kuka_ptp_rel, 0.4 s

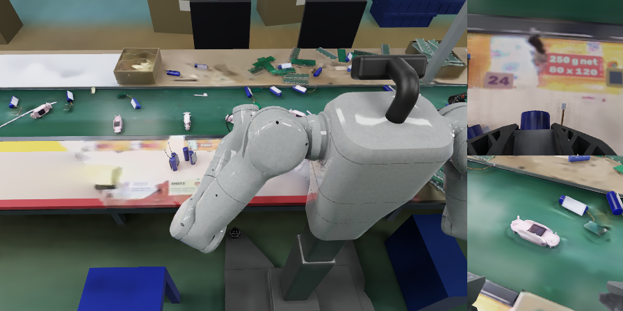R joints -110 -67 139 -113 -2 37 69, 365 -416 148, 77 28 -57, 36 -93 2, 79. L joints -63 52 88 -139 -97 58 72, 299 247 62, 44 0 -90, 6 -100 3, 20. Camera -407 294 886, 63 -1 -78, -1 -100 0

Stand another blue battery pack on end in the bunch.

L: PTP_REL {A1 10.45, A2 -28.30, A3 -15.74, A4 2.80, A5 -10.57, A6 0.12, A7 -22.13}
L: GRIP(0.0)
